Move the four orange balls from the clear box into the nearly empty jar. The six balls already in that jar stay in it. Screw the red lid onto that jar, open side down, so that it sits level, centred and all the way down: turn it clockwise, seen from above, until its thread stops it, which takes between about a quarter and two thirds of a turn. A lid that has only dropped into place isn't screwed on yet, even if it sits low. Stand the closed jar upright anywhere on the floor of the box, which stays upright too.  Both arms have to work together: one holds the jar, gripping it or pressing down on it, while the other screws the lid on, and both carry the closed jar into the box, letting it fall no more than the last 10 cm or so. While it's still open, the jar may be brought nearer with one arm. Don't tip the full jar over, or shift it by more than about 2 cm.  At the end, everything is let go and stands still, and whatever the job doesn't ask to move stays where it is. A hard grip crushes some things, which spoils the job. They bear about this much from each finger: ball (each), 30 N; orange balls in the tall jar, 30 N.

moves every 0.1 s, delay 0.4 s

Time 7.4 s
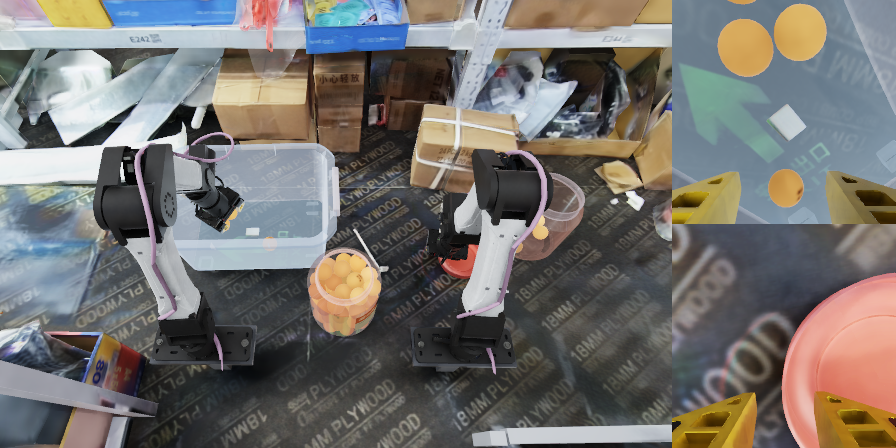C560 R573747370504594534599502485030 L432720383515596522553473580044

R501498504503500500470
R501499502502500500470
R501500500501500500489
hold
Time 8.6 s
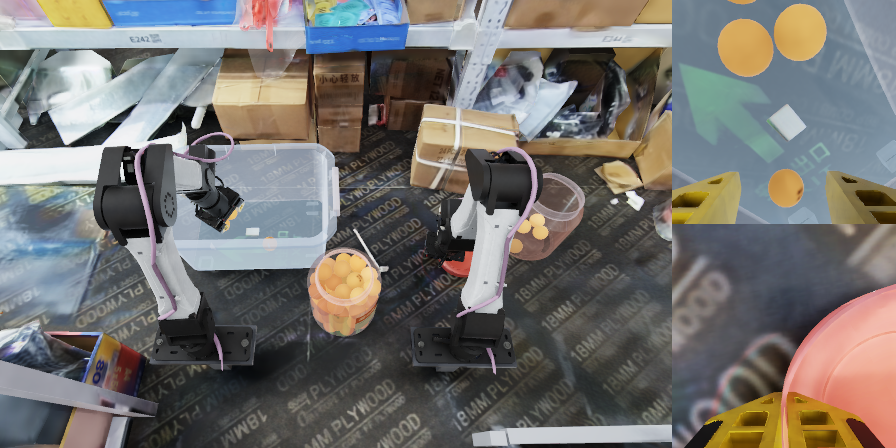C560 R573751372504592538599502485001 L432720383515596522553473580044

R462487521500503500499
R463492519499505500499
R465495517499506500499
R465498516498506499499
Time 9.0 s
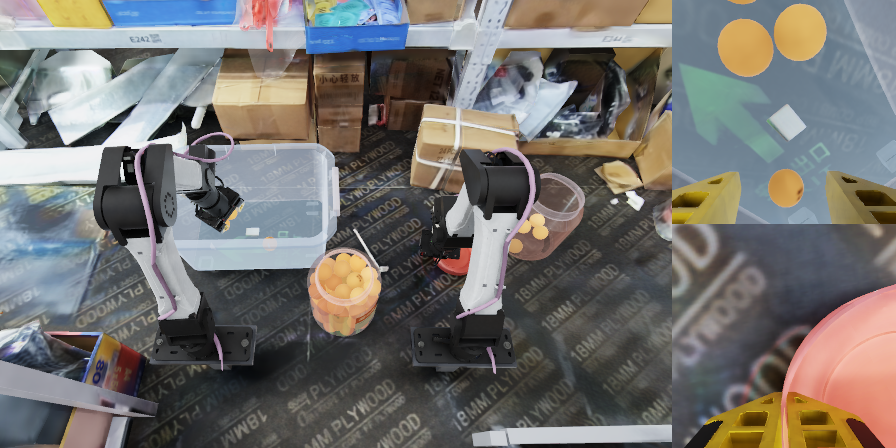C560 R565747374502593538599503489001 L432720383515596522553473580044

R479501508498506499499
R487509504497506498499
R492516501497506498499
R496519502498505498499
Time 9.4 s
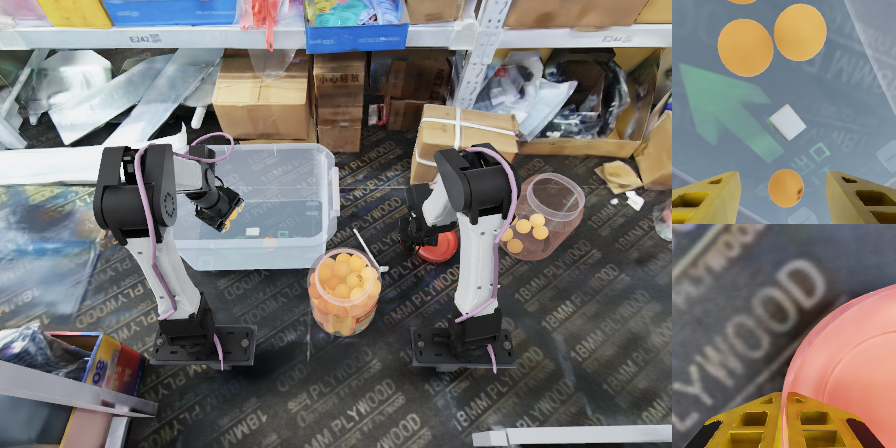C560 R551745382500592540599504490001 L432720383515596522553473580044

R497515502499504498499
R500506504501503499499
R500501506502503499499
R499500504501503500526
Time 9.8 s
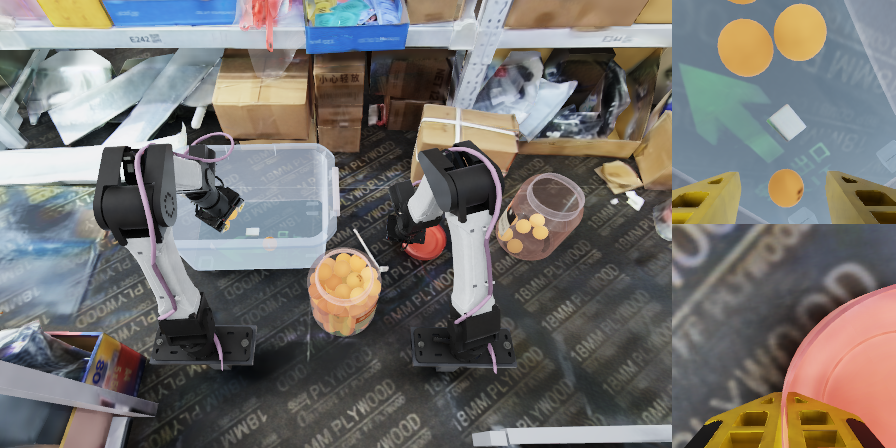C560 R546750382501593536599504488001 L432720383515596522553473580044

R499500504501503500526
R499500504501502500518
R499499505
R499499504
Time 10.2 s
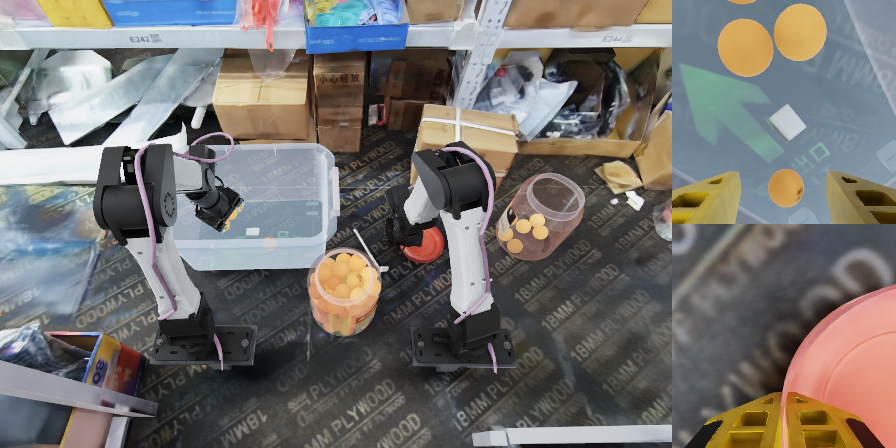C560 R547751383503593537599502487008 L432720383515596522553473580044

R500499503
hold
hold
R500485500
